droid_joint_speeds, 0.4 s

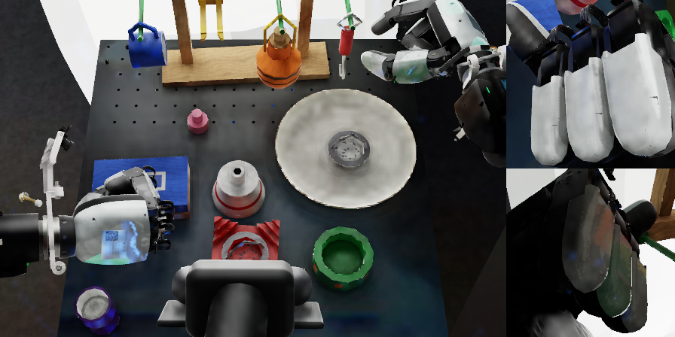R joints -34 -67 83 34 32 -29, 589 -157 148, 28 93 -23, -96 29 -1, 35, tips 21 99 77, 25 41 84, 22 75 6, 41 72 -3, 58 70 -12. L joints 61 -51 63 49 -61 103, 416 160 52, 57 -15 -81, -19 -98 4, 13, tips 28 -91 75, 30 -55 81, 13 -78 8, 31 -76 -3, 47 -74 -13. Camera 3 0 859, 48 1 -87, 0 -100 -1

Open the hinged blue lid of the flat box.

[0.00, 0.00, 0.00, 0.00, 0.00, 0.00, 0.56, 0.000, 0.000, 0.000, 0.000, 0.000, 0.000, 0.000, 0.000, 0.000, 0.000, 0.000, 0.000, 0.000, 0.000, 0.000, -0.66, 0.01, 0.33, 0.81, -0.09, -1.58, 0.97, 0.000, 0.000, 0.000, 0.000, 0.000, 0.000, 0.000, 0.000, 0.000, 0.000, 0.000, 0.000, 0.000, 0.000, 0.000]
